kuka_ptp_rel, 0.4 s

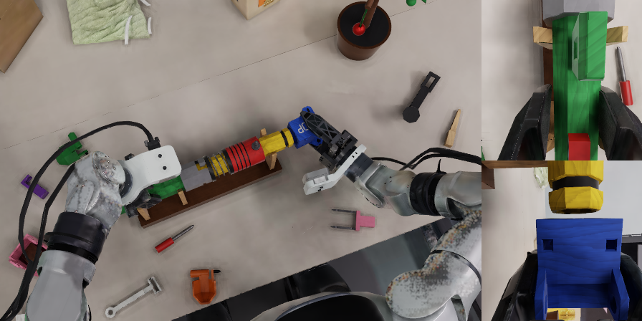R joints -51 -63 101 1 -4 10 -56, 346 -148 86, 88 47 1, -1 -1 100, 40. L joints -83 61 -88 13 -39 27 -61, 313 129 85, 1 -33 -94, -100 -6 1, 30. Camera 66 65 940, 28 -10 -96, -33 -94 0

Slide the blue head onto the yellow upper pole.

R: PTP_REL {A1 -0.04, A2 0.42, A3 0.01, A4 -1.08, A5 0.06, A6 1.61, A7 0.16}
R: GRIP(36.6)
L: GRIP(0.0)
